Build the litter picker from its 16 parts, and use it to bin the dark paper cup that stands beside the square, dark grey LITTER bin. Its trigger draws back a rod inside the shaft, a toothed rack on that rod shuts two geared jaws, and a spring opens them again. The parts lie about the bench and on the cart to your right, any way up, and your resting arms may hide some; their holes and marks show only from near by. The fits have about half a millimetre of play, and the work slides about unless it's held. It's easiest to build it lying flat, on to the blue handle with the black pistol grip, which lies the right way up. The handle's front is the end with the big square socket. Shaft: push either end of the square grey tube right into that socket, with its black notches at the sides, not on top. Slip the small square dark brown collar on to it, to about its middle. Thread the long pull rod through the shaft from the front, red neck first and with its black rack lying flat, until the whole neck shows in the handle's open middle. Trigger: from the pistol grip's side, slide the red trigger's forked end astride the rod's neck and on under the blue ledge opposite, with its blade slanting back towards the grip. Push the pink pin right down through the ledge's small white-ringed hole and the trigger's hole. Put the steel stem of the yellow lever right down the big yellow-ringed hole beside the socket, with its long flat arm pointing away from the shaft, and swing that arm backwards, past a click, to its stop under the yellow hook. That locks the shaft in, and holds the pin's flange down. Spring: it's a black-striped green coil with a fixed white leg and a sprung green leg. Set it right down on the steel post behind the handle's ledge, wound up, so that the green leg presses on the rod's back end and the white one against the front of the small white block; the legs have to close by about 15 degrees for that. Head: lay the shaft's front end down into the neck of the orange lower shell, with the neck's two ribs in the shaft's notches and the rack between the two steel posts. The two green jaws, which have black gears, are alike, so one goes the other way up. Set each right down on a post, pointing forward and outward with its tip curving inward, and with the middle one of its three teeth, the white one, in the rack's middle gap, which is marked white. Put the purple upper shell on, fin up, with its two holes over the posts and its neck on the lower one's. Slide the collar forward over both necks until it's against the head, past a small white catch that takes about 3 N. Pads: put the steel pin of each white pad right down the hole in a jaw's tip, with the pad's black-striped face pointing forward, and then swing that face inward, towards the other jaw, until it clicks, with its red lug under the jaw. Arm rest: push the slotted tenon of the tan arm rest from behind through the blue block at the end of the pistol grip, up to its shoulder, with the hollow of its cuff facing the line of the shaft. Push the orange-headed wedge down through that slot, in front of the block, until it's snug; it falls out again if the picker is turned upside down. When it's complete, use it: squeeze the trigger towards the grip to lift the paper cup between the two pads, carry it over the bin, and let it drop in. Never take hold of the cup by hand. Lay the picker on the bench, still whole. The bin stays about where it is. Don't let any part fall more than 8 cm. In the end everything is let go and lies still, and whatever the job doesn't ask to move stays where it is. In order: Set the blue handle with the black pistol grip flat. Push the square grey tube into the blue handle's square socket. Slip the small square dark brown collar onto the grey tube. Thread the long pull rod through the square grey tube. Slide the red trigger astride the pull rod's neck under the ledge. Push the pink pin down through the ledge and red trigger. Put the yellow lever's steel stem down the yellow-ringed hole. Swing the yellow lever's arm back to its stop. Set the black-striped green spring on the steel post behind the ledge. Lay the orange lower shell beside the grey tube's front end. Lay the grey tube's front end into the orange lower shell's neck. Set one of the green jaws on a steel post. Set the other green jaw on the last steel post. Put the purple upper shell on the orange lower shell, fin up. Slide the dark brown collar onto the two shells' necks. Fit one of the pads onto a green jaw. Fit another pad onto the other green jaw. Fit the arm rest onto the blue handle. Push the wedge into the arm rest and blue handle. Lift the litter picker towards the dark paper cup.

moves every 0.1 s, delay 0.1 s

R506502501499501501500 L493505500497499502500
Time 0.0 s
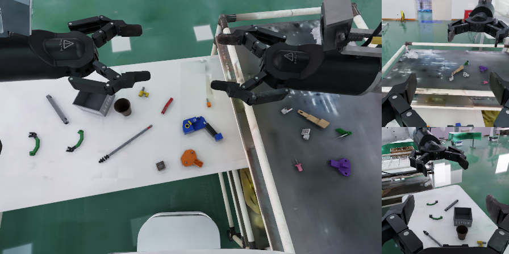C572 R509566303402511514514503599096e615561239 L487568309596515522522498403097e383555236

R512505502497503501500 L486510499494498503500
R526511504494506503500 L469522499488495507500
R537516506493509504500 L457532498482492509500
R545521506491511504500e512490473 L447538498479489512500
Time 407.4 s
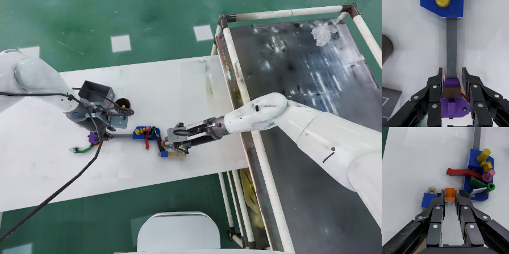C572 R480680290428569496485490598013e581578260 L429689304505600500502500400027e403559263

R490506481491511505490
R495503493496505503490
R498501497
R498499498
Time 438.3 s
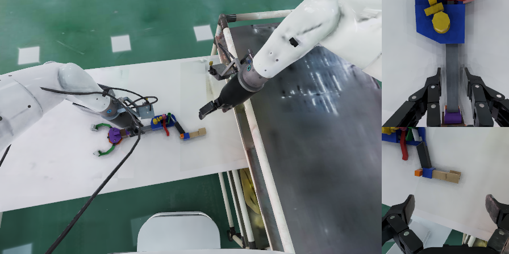C572 R525658315474596499588525540096e588541282 L456699312520598503526498403031e418566268

hold
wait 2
L499496500
L498491500
L493481500
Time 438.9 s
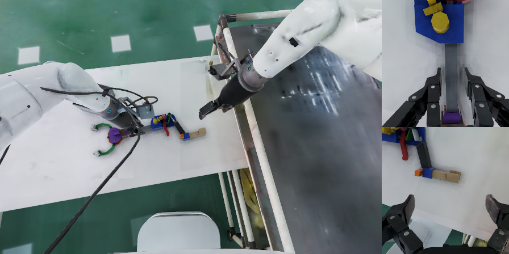C572 R525658315474596499588525540096e588541282 L456698312520598503526498404031e417566268

L489475499
L476472496501502502500
L467473493501504503500
L461479492500504504529
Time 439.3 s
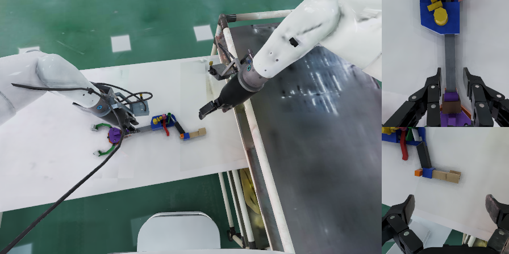C572 R525658315474596499588525540096e588541282 L451688311519598503524499403031e409561266

L463483492500503504529
L466485491500503503521
L478491494500502502506
L477490495500501502500
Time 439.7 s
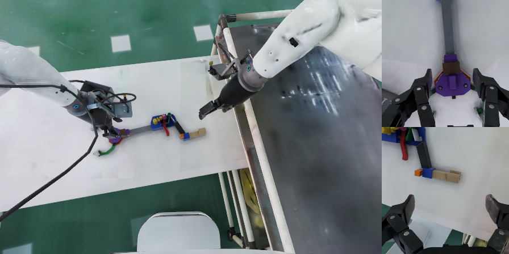C572 R525658315474596499588525540096e588541282 L439682308515599503520500402058e401555264

L474487493500503503500
L464485491500503504500
L478491494
L478491495500501502500
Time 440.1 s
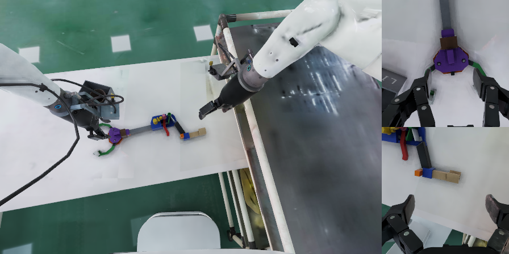C572 R525658315474596499588525540096e588541282 L427677305511599502516501401059e394551260

L474487493500503502500
L465485491499503503500
L478491494
L479490495500501502500
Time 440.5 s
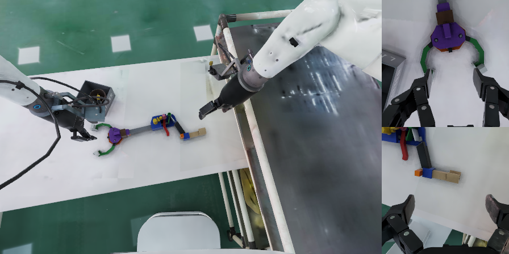C572 R525658315474596499588525540096e588541282 L417673302507600501512500401059e390547257

L473487492500502503500
L466485491499502503500
L479491494
L482492496500500501500
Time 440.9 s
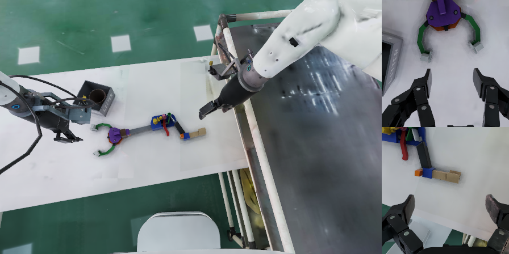C572 R525658315474596499588525540096e588541282 L407669299504600500509500400059e386543254

L483491496500501502500
L481491496500501502500
L486493497
L487494496500501501500
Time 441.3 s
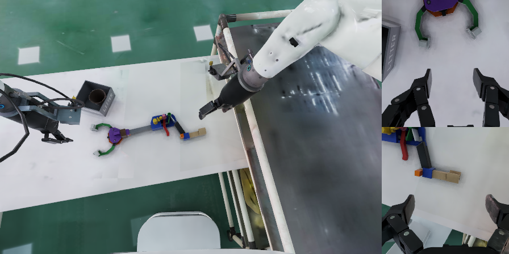C572 R525658315474596499588525540096e588541282 L400666298502600500507500400059e384541252

L490495497
L493496498
L494496498500501500500
L494496499
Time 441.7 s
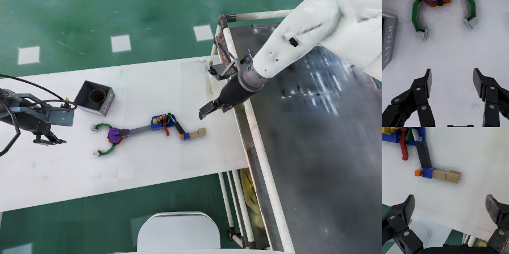C572 R525658315474596499588525540096e588541282 L396664296501600500506500400059e383540251

L493496499500500501500
L494496499
L497497500
L498499500
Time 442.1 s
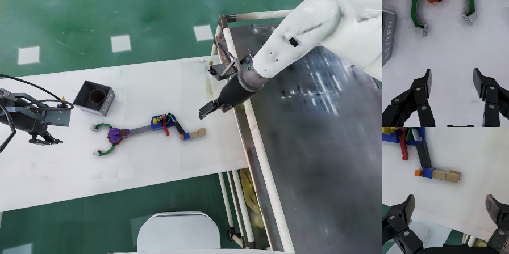C572 R525658315474596499588525540096e588541282 L394663296500600500506500400059e382539250

hold
hold
hold
hold
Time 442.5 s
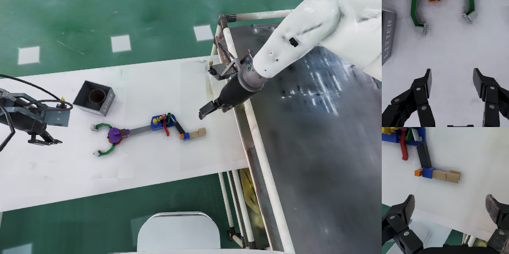C572 R525658315474596499588525540096e588541282 L394663296500600500506500400059e382539250

hold
hold
hold
hold
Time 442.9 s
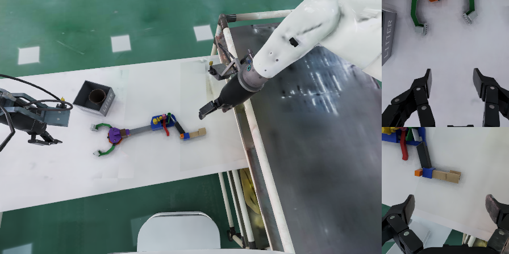C572 R525658315474596499588525540096e588541282 L394663296500600500505500400059e382539250

hold
hold
hold
hold
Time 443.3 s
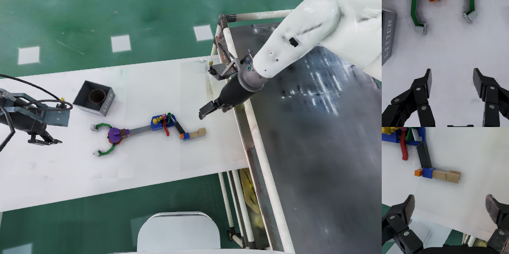C572 R525658315474596499588525540096e588541282 L394663296500600500506500400059e382539250

done
